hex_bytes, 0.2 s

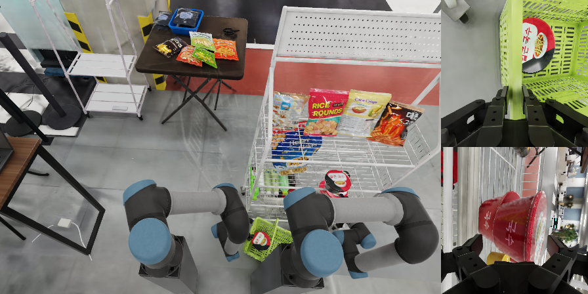R 727 1362 553, -10 39 91, -4 -92 39, 85. L 209 1661 409, 34 93 -17, 83 -38 -41, 17. Camera 1849, 2 83 56, 100 -2 0

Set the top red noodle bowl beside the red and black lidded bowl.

7FD80986D7E97FF7FE005800800800800800800FF6
